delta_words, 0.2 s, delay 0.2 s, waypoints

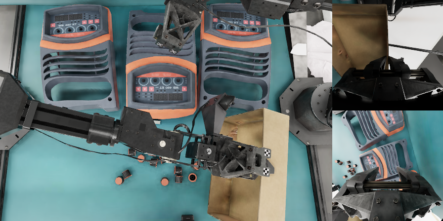R 9 461 284, -35 93 13, 33 -1 94, 63. L 208 466 -24, 93 31 -19, 32 -95 0, 2. Camera 675, 1 98 20, 100 -1 0

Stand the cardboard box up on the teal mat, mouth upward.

R left 20 down 1 ccw 1 L right 10 up 45 away 5 tipaway 6 ccw 9 tipleft 13 close 2
